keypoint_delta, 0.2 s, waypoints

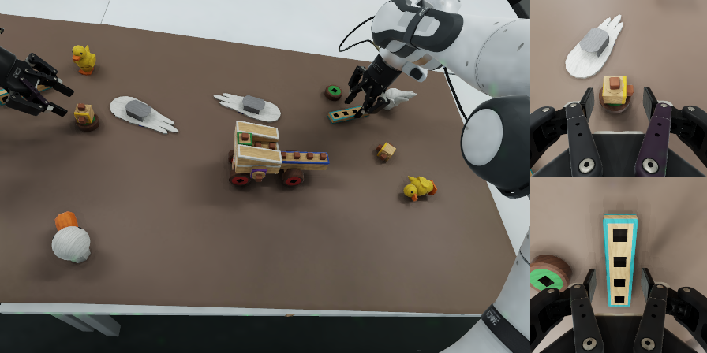R 367 682 683, -24 96 -10, 37 0 -93, 53. L -346 635 548, 74 67 3, 5 -2 -100, 59. Camera 714, 14 84 53, 99 -16 0

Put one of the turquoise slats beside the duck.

R498508498499501504502501496 L500500500500500496500500504
